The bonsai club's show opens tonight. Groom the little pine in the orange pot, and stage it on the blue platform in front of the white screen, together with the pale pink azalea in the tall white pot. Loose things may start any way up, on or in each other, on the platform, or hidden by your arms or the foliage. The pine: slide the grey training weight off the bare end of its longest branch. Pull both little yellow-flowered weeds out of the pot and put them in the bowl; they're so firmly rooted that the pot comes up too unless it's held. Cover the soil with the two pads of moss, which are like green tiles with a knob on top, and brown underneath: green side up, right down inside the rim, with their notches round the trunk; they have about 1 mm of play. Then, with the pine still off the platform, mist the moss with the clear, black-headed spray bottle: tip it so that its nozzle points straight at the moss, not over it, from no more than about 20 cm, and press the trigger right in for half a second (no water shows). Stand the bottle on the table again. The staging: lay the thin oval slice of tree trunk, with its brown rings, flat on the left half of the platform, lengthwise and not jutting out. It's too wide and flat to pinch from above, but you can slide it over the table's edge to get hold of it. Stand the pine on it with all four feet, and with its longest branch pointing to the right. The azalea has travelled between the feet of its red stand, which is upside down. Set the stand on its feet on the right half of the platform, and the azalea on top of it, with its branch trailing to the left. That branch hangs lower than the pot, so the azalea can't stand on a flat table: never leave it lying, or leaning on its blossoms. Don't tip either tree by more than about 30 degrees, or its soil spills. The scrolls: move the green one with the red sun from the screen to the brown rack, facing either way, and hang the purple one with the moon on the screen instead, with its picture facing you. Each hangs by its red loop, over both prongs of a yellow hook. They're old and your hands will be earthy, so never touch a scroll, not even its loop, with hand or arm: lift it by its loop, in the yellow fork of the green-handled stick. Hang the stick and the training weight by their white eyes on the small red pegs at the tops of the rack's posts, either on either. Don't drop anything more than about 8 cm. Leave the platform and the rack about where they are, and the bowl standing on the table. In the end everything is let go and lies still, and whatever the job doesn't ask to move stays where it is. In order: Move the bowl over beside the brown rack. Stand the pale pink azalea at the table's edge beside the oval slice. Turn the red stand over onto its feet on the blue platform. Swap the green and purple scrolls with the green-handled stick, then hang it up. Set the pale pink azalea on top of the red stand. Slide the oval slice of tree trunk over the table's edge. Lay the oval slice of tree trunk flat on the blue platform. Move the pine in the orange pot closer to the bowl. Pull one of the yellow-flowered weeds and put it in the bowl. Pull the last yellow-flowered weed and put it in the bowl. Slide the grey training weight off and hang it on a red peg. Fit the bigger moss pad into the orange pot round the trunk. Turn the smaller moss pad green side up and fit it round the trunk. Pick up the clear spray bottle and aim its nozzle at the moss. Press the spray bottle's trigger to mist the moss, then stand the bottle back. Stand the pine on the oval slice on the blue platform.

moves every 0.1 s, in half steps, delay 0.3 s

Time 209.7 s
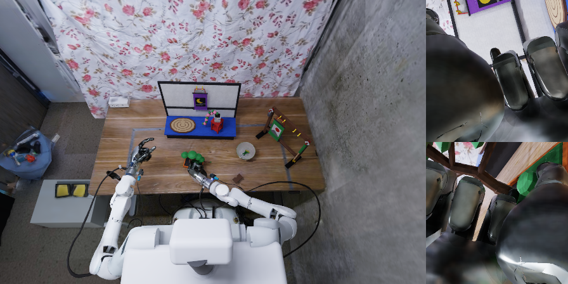C561 R477832392499539592599511496034e589779300 L421781399587477544471547583073e389775252

R492460454
R489460455
R490470475
R490478493
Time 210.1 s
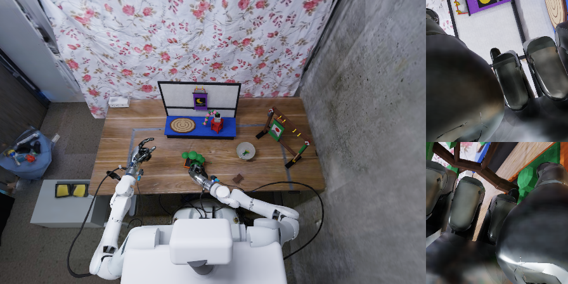C561 R479830387501541591600509495035e592778299 L421781399587477544471547583073e389775252

R493482503
R492482505
R492482505
R493484503
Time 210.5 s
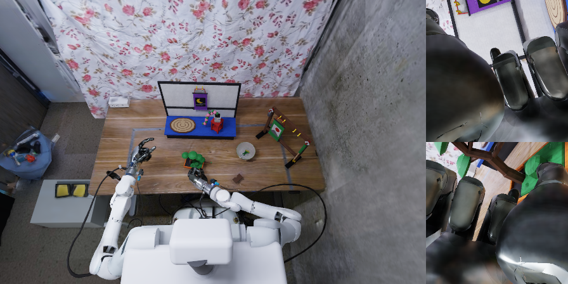C561 R478828382500541591600509496035e594777297 L421781399587477544471547583073e389775252

R495488504
R496492502
R498494503
hold
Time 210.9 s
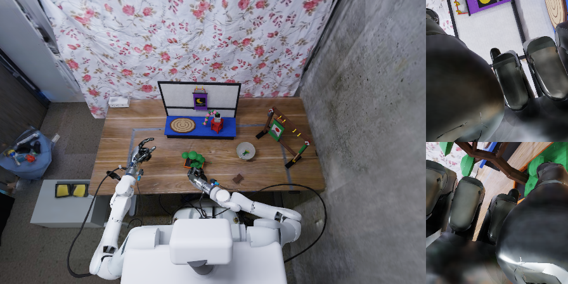C561 R478827382500540592599510496035e594777297 L421781399587477544471547583073e389775252

hold
hold
hold
R520496494497508501519
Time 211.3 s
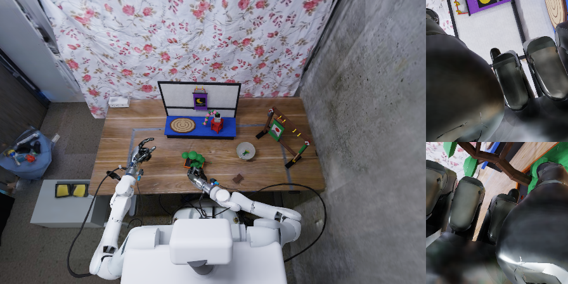C561 R478826383500539592599510496035e594777297 L421781399587477544471547583073e389775252

R543492490494516501519
R582492480489528502509
R611492472483538504500
R629498467481544504500
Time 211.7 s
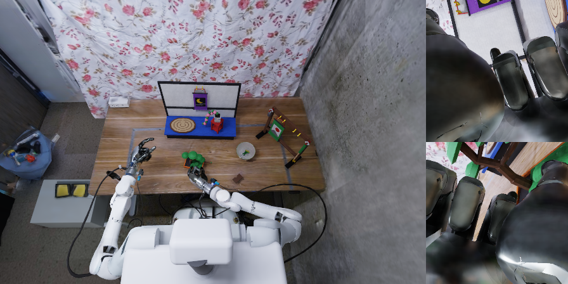C561 R479825383502540592599511494044e594777296 L421781399587477544471547583073e389775252

R635502464481546504500
R638516463479548503500
R637524465480546501500
R628532469481542500500
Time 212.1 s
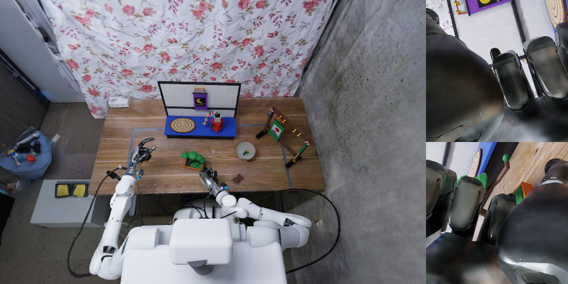C561 R504823378527551582592511463052e603772288 L421781399587477544471547583073e389775252

R619538470481540500500
R588534478486530500500
R562526485489522498500
R533516490495510497500
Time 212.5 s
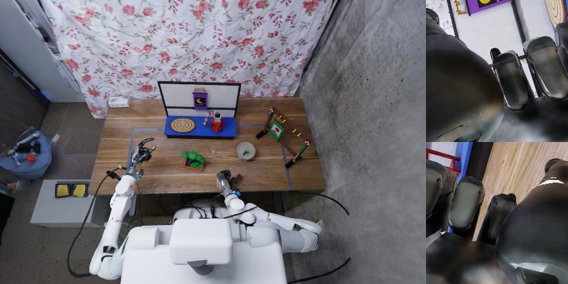C561 R531828372550561561575505434052e610766282 L421781399587477544471547583073e389775252

R512508496
R504504498
R504504498
R504504498
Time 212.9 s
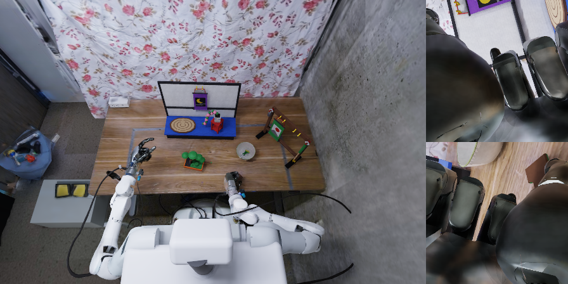C561 R541832370558564550565500424052e611764280 L421781399587477544471547583073e389775252

R504504498
R502504497
hold
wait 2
R508510505
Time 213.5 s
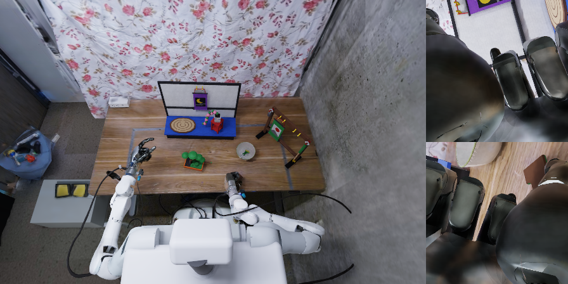C561 R541832370558564550566500425052e611764280 L421781399587477544471547583073e389775252

R517518511
R523524515
R522522517
R521520519
R520518518
R511508512
